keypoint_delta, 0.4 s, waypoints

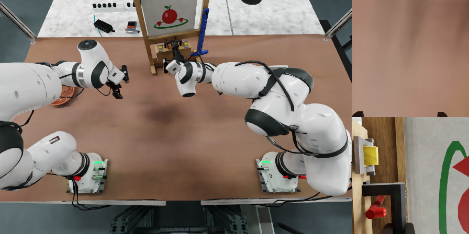R -27 678 727, -25 -4 97, 2 -100 -4, 14. L -338 775 455, 0 100 0, 23 0 -97, 71. Camera 928, -1 93 36, 100 1 0

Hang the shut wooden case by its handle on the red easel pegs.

R498512504501486499500514500 L500500500499500505501500496
